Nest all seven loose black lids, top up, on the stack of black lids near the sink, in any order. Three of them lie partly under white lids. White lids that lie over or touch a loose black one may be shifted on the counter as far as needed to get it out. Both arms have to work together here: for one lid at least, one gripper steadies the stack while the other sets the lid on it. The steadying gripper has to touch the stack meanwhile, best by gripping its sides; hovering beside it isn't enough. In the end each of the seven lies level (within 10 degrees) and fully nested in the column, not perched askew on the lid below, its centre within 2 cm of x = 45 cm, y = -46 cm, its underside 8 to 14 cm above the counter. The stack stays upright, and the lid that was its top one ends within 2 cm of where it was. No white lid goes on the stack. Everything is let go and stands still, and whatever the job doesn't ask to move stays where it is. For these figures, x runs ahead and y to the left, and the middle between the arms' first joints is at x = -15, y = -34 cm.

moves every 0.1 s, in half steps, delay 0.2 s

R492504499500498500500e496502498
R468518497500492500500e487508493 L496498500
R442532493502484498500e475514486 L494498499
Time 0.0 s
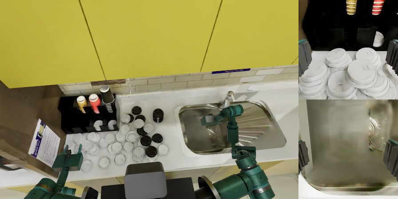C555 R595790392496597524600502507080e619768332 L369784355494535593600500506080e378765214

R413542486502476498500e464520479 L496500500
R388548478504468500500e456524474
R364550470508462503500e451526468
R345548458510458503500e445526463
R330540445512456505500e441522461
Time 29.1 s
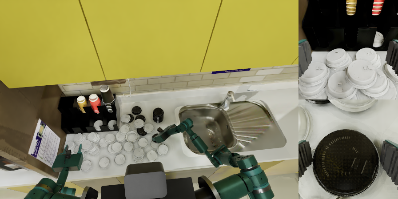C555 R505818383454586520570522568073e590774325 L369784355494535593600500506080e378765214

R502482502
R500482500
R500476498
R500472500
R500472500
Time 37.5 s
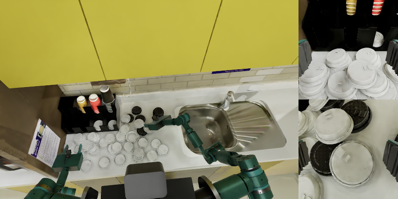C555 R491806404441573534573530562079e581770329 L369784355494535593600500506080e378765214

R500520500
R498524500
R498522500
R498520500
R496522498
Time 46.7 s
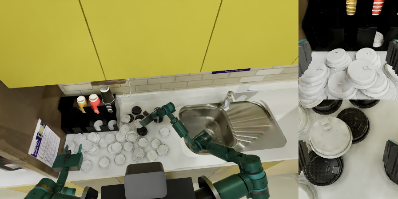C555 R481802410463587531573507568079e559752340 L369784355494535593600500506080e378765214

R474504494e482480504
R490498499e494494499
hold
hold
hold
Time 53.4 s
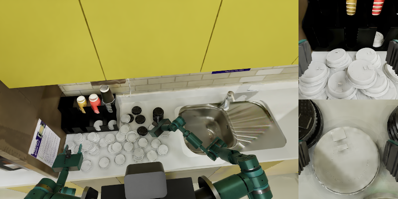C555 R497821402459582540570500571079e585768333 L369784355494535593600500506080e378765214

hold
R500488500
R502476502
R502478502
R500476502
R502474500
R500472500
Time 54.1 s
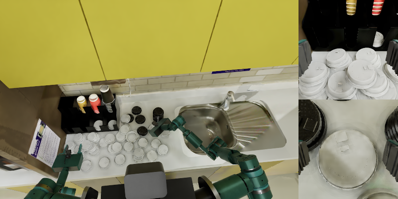C555 R497817401460583539570500572079e585767334 L369784355494535593600500506080e378765214

R500474500
R500474502
R500472502
R500476502
R500488500
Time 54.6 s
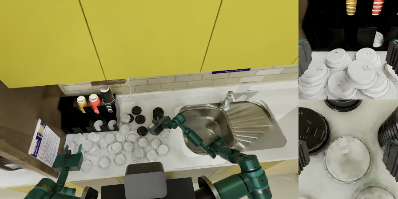C555 R497810401460583539570500572079e585766336 L369784355494535593600500506080e378765214

hold
hold
hold
R463498485495496514500e493504491
R396488455483492537500e472510477
R386478454480494540500e464508477
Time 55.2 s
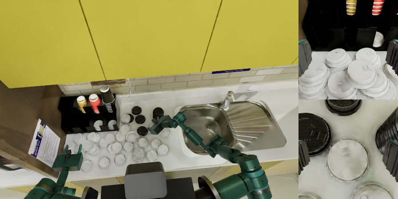C555 R496807401458582539570502572079e584766336 L369784355494535593600500506080e378765214

R446488477490498521500e483504488
R488496495
hold
hold
hold
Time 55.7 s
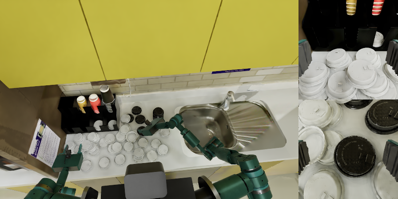C555 R479804395440574530565523573079e580767333 L369784355494535593600500506080e378765214

R495510506
R495520512500496500500
R495524514
R495516508
R497516506500498502500
R497522508500496502500
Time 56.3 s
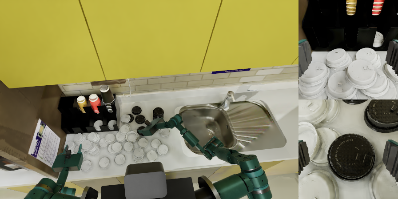C555 R479809396440575528563523574079e579766334 L369784355494535593600500506080e378765214

R499520508
R500520504498496500500
R500522502
R498520502500498502500
R496516500
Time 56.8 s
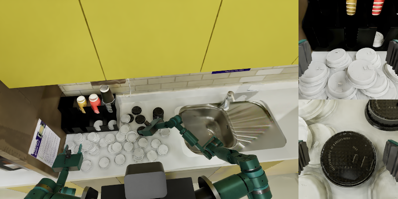C555 R478814397439575526561524576079e579766334 L369784355494535593600500506080e378765214

R496514498
R498512498
R498508498
R498506500
R500502500500498500495
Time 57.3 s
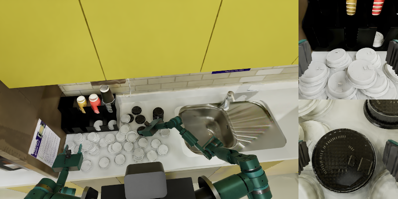C555 R478818398438574526560524576079e579766334 L369784355494535593600500506080e378765214

R500500500500498500495
R500500500500500500494
R500500500500500500494
R500500500500500500494
R500500500500500500495
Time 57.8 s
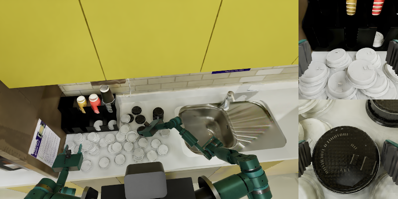C555 R477818398438574525559524577074e579766334 L369784355494535593600500506080e378765214

R500500500500500500495
R502488500500500500507
R504476502
R504474504
R504484502
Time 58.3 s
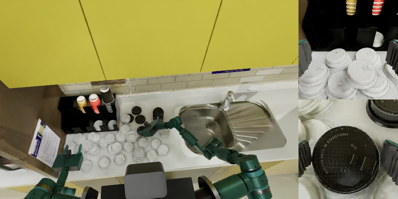C555 R478817397438574525559524577074e579766334 L369784355494535593600500506080e378765214

R502482500
R500476500
R498472502
R500474500
R500472500
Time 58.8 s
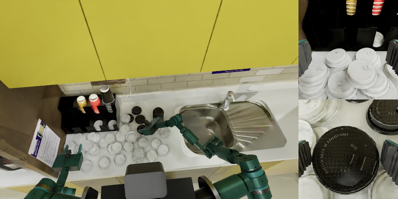C555 R478811397437574525559524577074e579765335 L369784355494535593600500506080e378765214

R500474500
R498472500
R498472500
R500474500
R500474500
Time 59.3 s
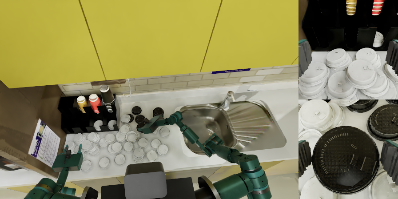C555 R477804397437574525559524577074e579764337 L369784355494535593600500506080e378765214

R500484502
hold
hold
hold
R516492520502504496500e499494508
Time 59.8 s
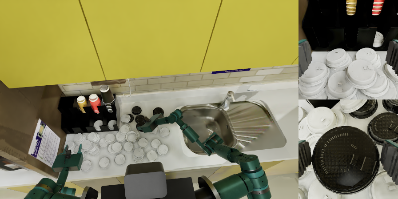C555 R477799397437574525559524577074e579762339 L369784355494535593600500506080e378765214

R556466565507512487500e502478526
R605432612510522477500e502460546
R631410628510528473500e503450556
R627412608510530477500e504452551
R586438568505522486500e503468530
R536472527503508494500e501484514
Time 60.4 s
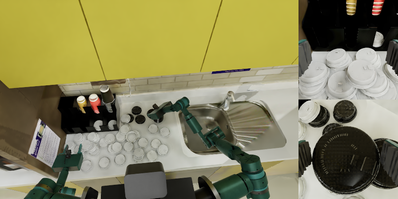C555 R500785420457581540575508566074e579755347 L369784355494535593600500506080e378765214

R506494505
hold
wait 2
R500512500
R498524498
R498528498
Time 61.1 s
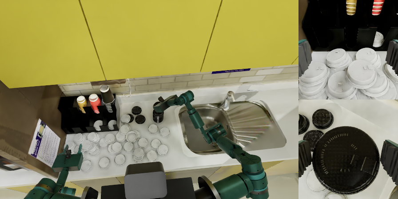C555 R508778427463582544579503561074e580751351 L369784355494535593600500506080e378765214

R500528498
R500524500
R500522500
R500526500
R500530498
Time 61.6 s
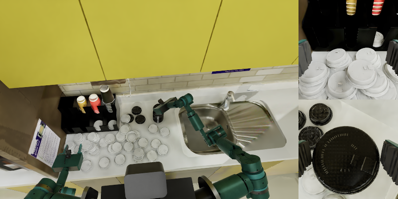C555 R508785427463582544579503561074e581754349 L369784355494535593600500506080e378765214

R498528498
R498524498
R500518500
R500516500
R500516500
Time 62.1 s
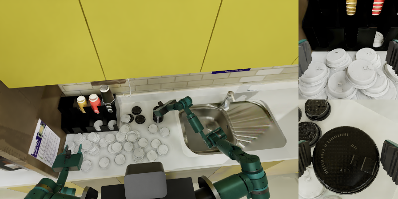C555 R508792427463582544579503561074e581756347 L369784355494535593600500506080e378765214

R500518500
R500512500
R500506500
R500502500500500502514
R500502500500500502506
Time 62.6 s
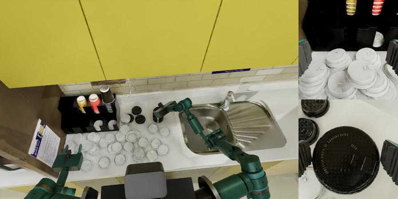C555 R508795427463582544579503561074e582758346 L369784355494535593600500506080e378765214

hold
hold
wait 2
R502488500
R502476502
R500480502
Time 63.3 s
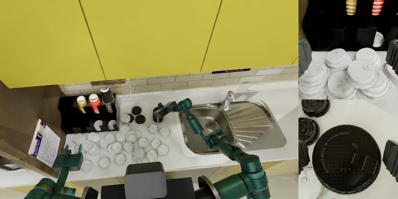C555 R508796426463582544579503561079e582758345 L369784355494535593600500506080e378765214

R502480500
R504476498
R504472500
R502472498
R502476498
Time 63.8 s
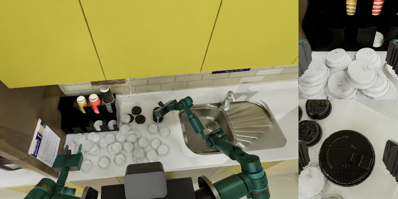C555 R509790426463582544579503561079e582756347 L369784355494535593600500506080e378765214

R506476499
R510474495
R510474495
R508476495
R508478497
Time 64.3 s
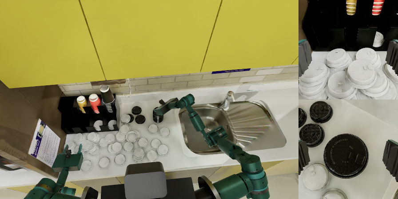C555 R510783425463582544579503561079e582755349 L369784355494535593600500506080e378765214

R504490498
hold
hold
hold
R498502498e500502498
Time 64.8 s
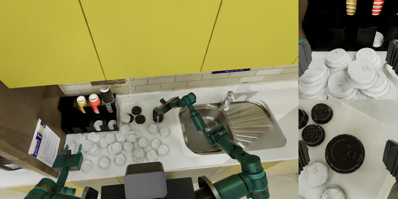C555 R511780424463582544579503561079e583754349 L369784355494535593600500506080e378765214

R491508491500494502500e501508494
R485514485499486506500e505514488
R480520478497480510500e508522483
R474524474499478514500e508526477
R472524471501476516500e511532471
R473524467502474520500e511534467
R476520472506474523500e515536461
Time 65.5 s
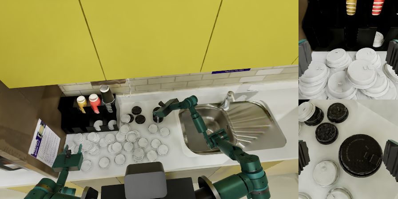C555 R506784419449578537567509574079e585759345 L369784355494535593600500506080e378765214

R484516475508478525500e516536459
R490508479512482527500e516536455
R499504488514486527500e518534453
R510502495516490525500e518532455
R522500502518496526500e518530451
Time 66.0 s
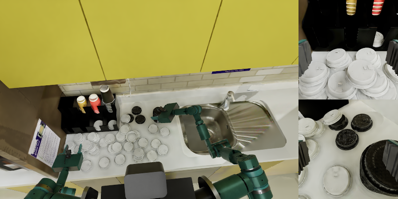C555 R501787413426560529546515587079e589768335 L369784355494535593600500506080e378765214

R531500509518502524500e518528451
R539502511518504520500e518524455
R547504516519508516500e516522455
R549504516517510514500e515518461
R547504514513510509500e513514465
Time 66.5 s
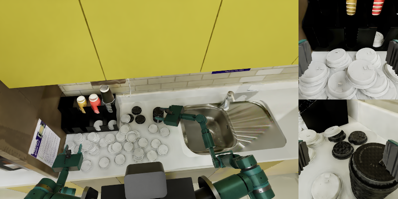C555 R509787415415538537543507590079e593775323 L369784355494535593600500506080e378765214

R543504514511510507500e510510473
R533504511510508505500e508508479
R518504506504504502500e505504488
R508502501e502502496
hold
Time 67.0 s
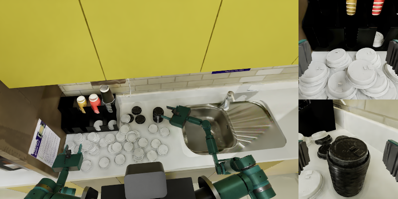C555 R519788419416526548549500587079e596779315 L369784355494535593600500506080e378765214

hold
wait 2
R498510502e496500500
R495534508e488500501
R491558511e478498502
R487572509e472498502
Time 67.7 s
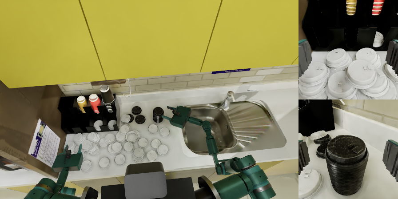C555 R520790419416526548550500587079e596779315 L369784355494535593600500506080e378765214

R484578503e472498502
R484568497e476498502
R490544497e484498501
R496516500e494500499
hold
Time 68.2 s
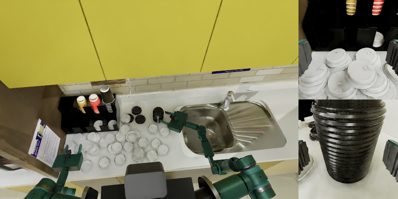C555 R517809419416527548550500587079e590778315 L369784355494535593600500506080e378765214

hold
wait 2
R496502502
R492504505
R493504505
R494504503
